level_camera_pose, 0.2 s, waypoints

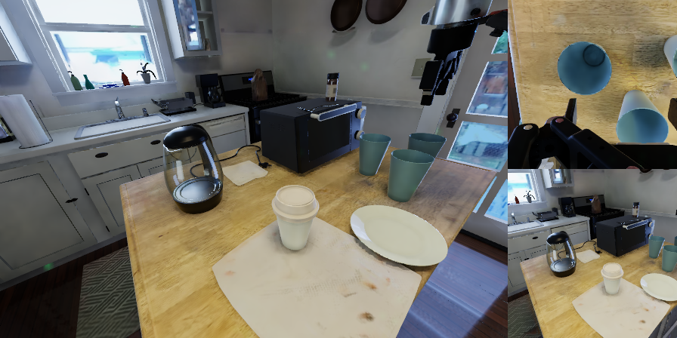R 464 110 539, 12 99 8, -81 15 -57, 87. Camera 353, -3 46 89, 100 7 0
R616527385512599508419515443087

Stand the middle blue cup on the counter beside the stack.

done
